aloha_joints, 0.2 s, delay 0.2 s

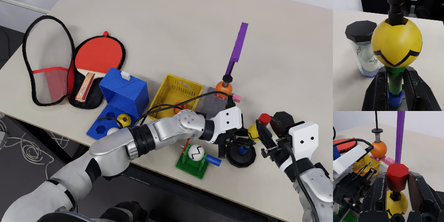R joints -37 -65 24 6 63 21 30, 385 -139 188, 69 70 -19, 71 -71 0, 23. L joints -65 7 -52 51 -47 10 -29, 381 -134 100, 36 -89 -29, -93 -38 1, 16. Camera 74 -59 687, 43 21 -88, 44 -90 0
[-1.132, 0.124, -0.904, 0.898, -0.813, 0.178, -0.507, 0.19, -0.639, -1.141, 0.414, 0.111, 1.105, 0.367, 0.518, 0.27]

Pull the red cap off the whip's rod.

[-1.137, 0.119, -0.903, 0.914, -0.815, 0.183, -0.514, 0.00, -0.661, -1.165, 0.394, 0.096, 1.142, 0.404, 0.507, 0.00]
